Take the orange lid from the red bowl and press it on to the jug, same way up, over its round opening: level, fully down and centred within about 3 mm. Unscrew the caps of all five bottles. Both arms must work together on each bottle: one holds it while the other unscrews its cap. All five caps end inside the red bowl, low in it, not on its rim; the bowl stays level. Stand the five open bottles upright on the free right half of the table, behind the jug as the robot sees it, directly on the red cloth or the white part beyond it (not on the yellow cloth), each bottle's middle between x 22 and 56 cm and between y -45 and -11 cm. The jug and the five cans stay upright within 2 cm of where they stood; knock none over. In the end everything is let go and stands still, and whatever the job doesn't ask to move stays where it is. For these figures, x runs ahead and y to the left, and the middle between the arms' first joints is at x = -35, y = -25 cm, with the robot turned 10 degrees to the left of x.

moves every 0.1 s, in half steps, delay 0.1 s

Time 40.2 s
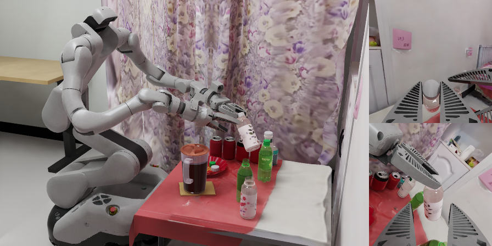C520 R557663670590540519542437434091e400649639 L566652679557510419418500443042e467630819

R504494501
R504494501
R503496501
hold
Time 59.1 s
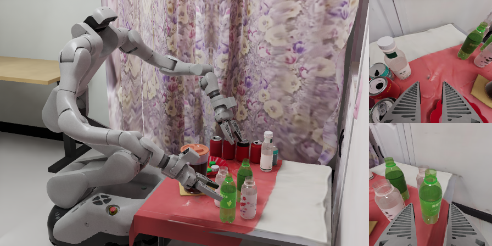C520 R537705597583555506508499400084e395649637 L572695710541576449425496434055e485612815

L633422533495502487507
L630422532495502487505
L605438526497502491505
L583446519497500492500
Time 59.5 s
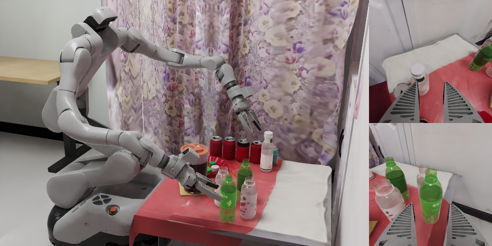C520 R537705598583555506508499400084e394649637 L594683715544571446423500436061e491603811

L546468509
L519486506
L506500504
L504502505
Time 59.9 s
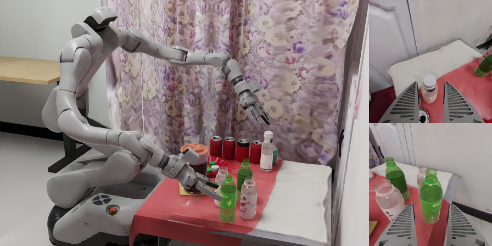C520 R537705598583555506508499400084e394649637 L599679715546570445423500436062e494599809

L504502505
L504500505
L504500505
L503500503
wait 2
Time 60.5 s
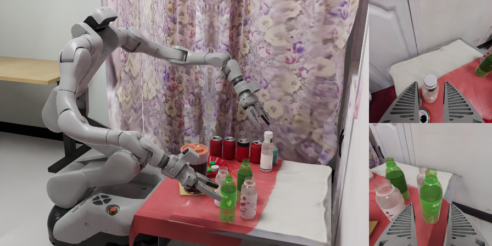C520 R537705598583555506508499400084e394649637 L600679716546570446423501436062e494599808

hold
R492484503500500500505 L509512490
R485468505500500500505 L520524480
R479454518496498499505 L522534467500502500496
R479446529493496498500 L526534461
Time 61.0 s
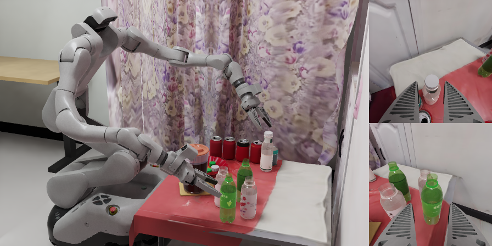C520 R535699599584555506508498400088e391649637 L603684714546571446423502436062e496600804

R485442548490492497500 L521528465498500501493
R494440560488490496500 L515520471
R507444572483486493500 L507510485500500500469
R514450574480486492500 L500502494500502500471
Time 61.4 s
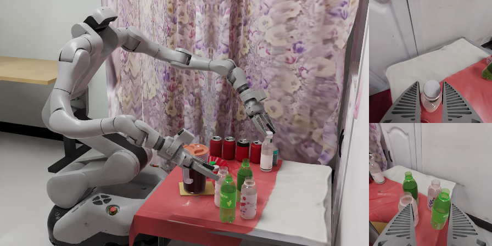C520 R534686611585552507515490402089e385649637 L607688709546570446424501436042e498601797

R522460579478484493505 L499500498500502500485
R527464580478484491505 L500502500500500500485
R534464577478484491500 L497474499499500498485
R539460579475482490500 L494448496
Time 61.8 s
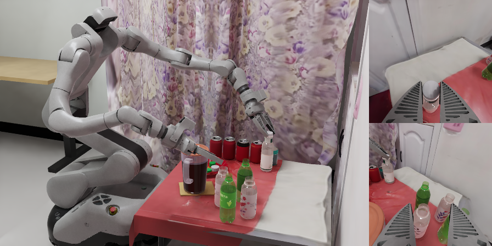C520 R539680628587549510525475406093e384649637 L606687708546570446423502436042e498601798

R544460575474482488500 L470432481489502493490
R547462577476484487500 L447424464478502487490
R547462577476484487500 L412444451472504480490
R547458577476482487500 L393458441468506475490
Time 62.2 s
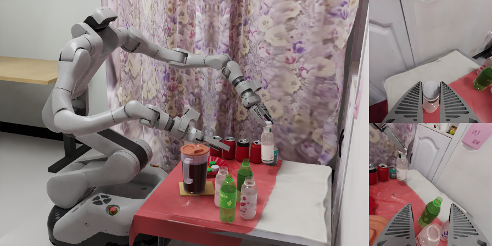C520 R546675644588545513534459415093e388649637 L599668700553556436423501437042e491606809

R546458575476482487500 L381468435465508474490e411588564
R546458575476484487500 L380468433463508475490e412586545
R544460569479486489500 L379474431465508479490
R541460562481486488500 L386468433467508478490
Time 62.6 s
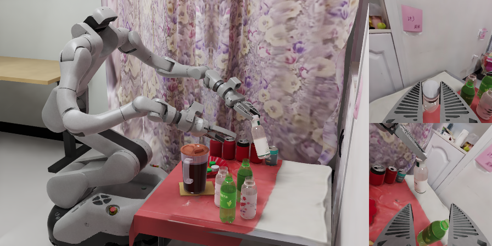C520 R554670661589542517540444427093e394649637 L578658686557527423420501441042e476620819

R533468543484490491500 L418468449474504482490
R527474535487492494500 L437478461479504489490
R517484517492496496500 L467488480490502495490
R509490501 L487500492
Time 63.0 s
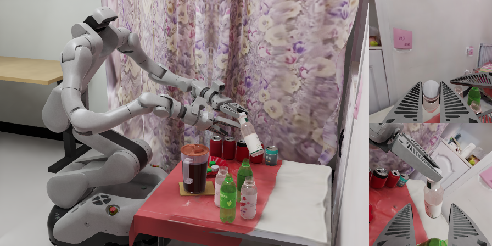C520 R558666668590540519542437435093e399648637 L566652679557510419418501443042e469627819

R503498497 L497500499e493508498
R503498497 Le493508498
R503498497 L495504498
R503498497 L495504498
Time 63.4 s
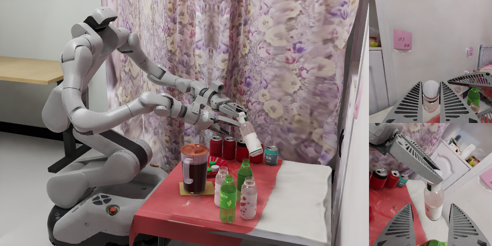C520 R558666668590540519542437435093e400648637 L566652679557510419418501442042e468629819

hold
hold
hold
hold
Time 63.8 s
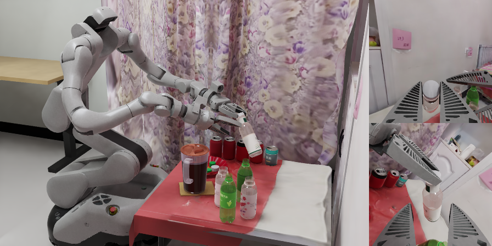C520 R559665668590539519542436435093e402648638 L566652679557510419418501443042e468629819

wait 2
R527510505
R555520510
R577522513502502499494
R586520514501502497494
R572516512501500497494
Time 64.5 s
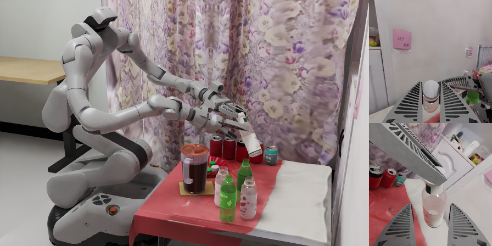C520 R571672670590540519542437435087e409648641 L566652678557510419418501443042e468629819

R557508509
R530502506500500500460
R512496504500500500460
R501498504500500500474 L499500498498500501506
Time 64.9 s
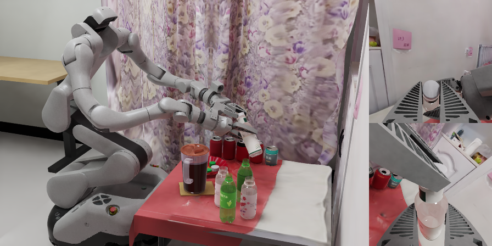C520 R578674671590540519542436435072e416647645 L566652679557510419418501442042e468629819

R499498504502500499474
R504494499494500494474 L497500499500500500514
R507488495486500490490
R512476485472498480490 L498502501500500500496
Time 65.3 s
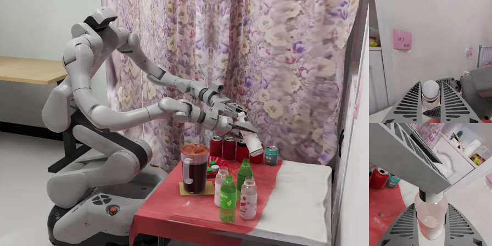C520 R579672670591537516539432438072e416647644 L565652678557510419418501443053e468629819

R517464477460498472490 L501502502500500500491
R516452475452498466490 L501502502500500500494
R515446477448500463490
R513446483451500465490
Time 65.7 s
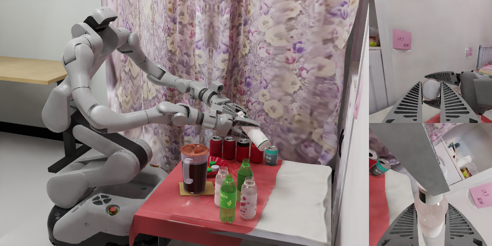C520 R582663665598520507521408465072e414647642 L565652678557510419418500443044e468629819

R510448488457498469490
R506462494468498477490
R502472495477500485490
R501486497488500491490 L502500499500500500482
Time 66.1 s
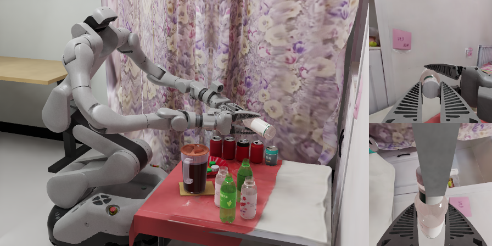C520 R584655664600504505505401489072e414646641 L565652678557510419418500443044e468629819

R501494497 L502500499500500500482
L502500499500500500484
R501496497 L500498500500500500484
L500498500486498520484
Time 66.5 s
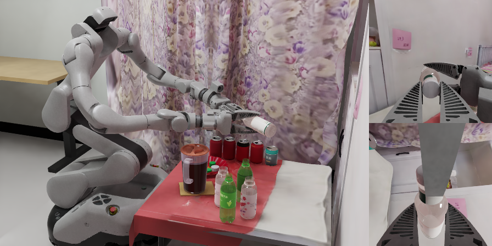C520 R584655664600503505504401490072e414646641 L565652678557510418418501443043e467630819

L500498500474494539490
L500502500457492562490
L497502499444490580490
R501502496 L497504499437488591490
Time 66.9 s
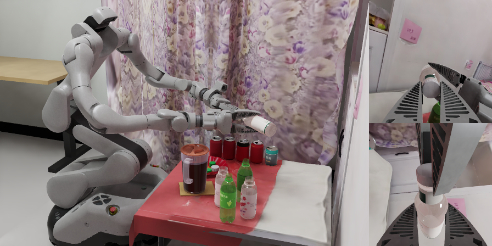C520 R584654664600502505503400490072e414646641 L566651679557510419431452446043e463634816

R501504496 L497504497437488595490e451560458
R502504493 L496504495436488593490e449562448
R502504493 L493504492435488591490
R505502490 L493502492442490581490
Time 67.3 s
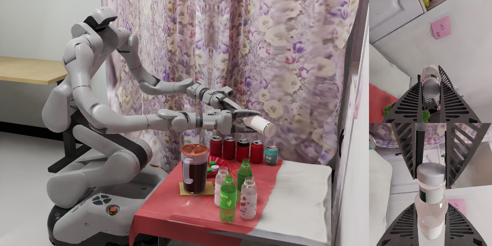C520 R584654663600502505503400491072e414646641 L566651679558512419486404476043e456644809

R504502494 L494500494449492571490
R506500494 L494498496465496549490
R507500495 L496498495477498532490
R502498482508500504490 L483504519492500513490e473510501
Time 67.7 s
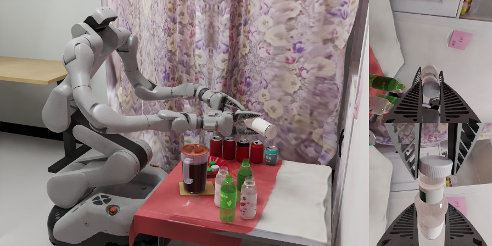C520 R585655661600503505503400491072e414646640 L566651678556511418524403503043e450649804

R496498465515502505490 L468508541503502501490e463504526
R458500454533506514490 L449540546524514489490
R420508450547510524490 L445570548540524481490
R392512443557512528490 L445592554552530473490
